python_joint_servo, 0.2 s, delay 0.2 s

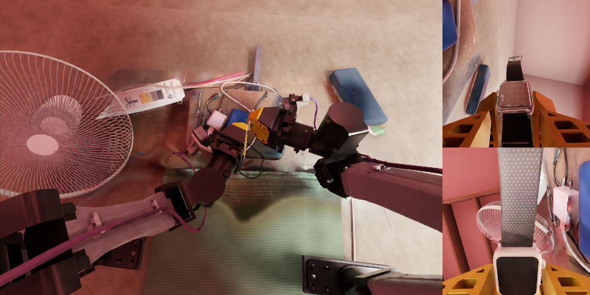R joints 20 108 38 53 -50 85, 344 -46 105, 31 93 -19, -20 -13 -97, 32. L joints -58 109 36 63 -33 -106, 313 -20 109, 90 -41 -15, 21 10 97, 33. Camera 153 1 544, 26 5 -96, 11 -99 -3
right.servo_j([0.356, 1.882, 0.663, 0.928, -0.871, 1.491])
right.gripper.move(0.032)
left.servo_j([-1.011, 1.905, 0.632, 1.094, -0.576, -1.848])
left.gripper.move(0.033)

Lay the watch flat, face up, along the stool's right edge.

right.servo_j([0.356, 1.882, 0.663, 0.928, -0.873, 1.488])
right.gripper.move(0.026)
left.servo_j([-0.991, 1.753, 0.563, 0.915, -0.487, -1.814])
left.gripper.move(0.034)
